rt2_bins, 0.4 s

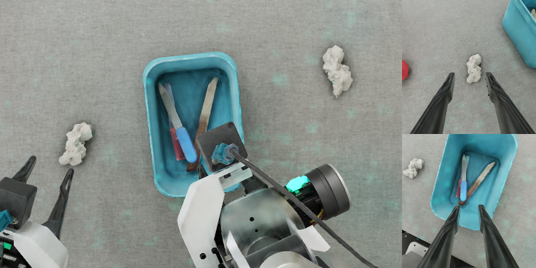R 276 -28 93, 49 26 -83, 38 -92 -7, 21. L 274 132 63, 74 -27 -62, -36 -93 -2, 36. Camera 292 -12 707, 2 0 -100, -3 -100 0

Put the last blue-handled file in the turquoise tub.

0 81 85 139 135 78 128 126 123 136 145 128 128 128 31
